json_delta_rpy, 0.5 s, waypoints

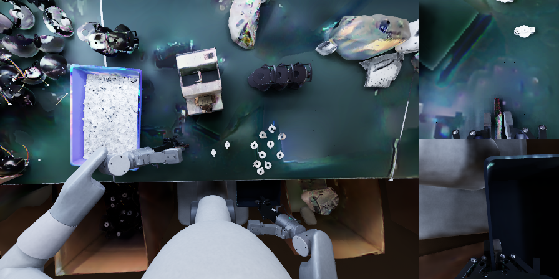R -30 -193 -58, 10 42 -90, 99 0 11, 3. L 235 124 17, 9 -63 -77, -99 -14 0, 15. Camera 329 2 734, -9 1 -100, -2 -100 -1

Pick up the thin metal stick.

{"right": {"position": {"x": -0.1, "y": 0.1, "z": 0.1}, "grip": 0.00}, "left": {"position": {"x": 0.1, "y": 0.0, "z": -1.6}, "rotation": {"roll": -0.1, "pitch": 0.0, "yaw": -0.2}, "grip": 0.00}}
